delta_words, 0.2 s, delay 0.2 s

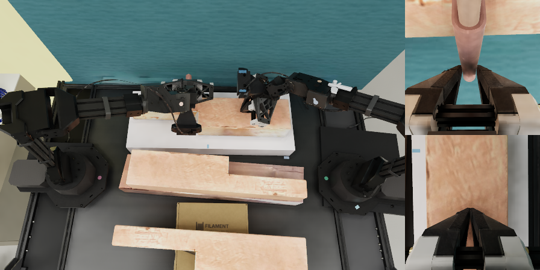R 125 760 373, -50 87 4, 4 -3 100, 0. L -46 742 449, -2 75 66, -100 -3 1, 18. Camera 915, 0 94 35, 100 0 0

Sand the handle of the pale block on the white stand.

R right 2 down 16 near 3 tipnear 1 tipright 2 L right 32 up 10 away 2 tipaway 4 ccw 1 tipright 2 close 18
